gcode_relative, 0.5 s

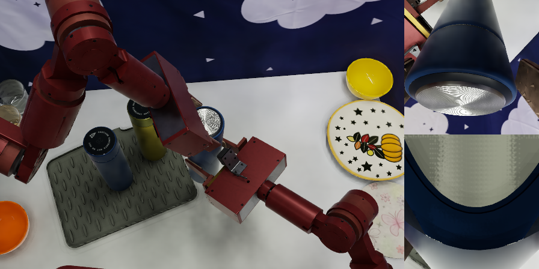R 389 -6 223, 55 79 -27, 82 -57 0, 64. L 390 -3 336, 17 -42 -89, 89 45 -5, 74. Camera 80 -32 962, 42 4 -91, 9 -100 0

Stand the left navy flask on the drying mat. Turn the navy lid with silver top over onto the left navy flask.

T1 G91 G1 X0.0 Y0.0 Z0.0 A0.0 B0.0 C0.0 S23.5
T2 G91 G1 X-0.3 Y0.4 Z9.1 A13.7 B7.3 C15.3 S74.0
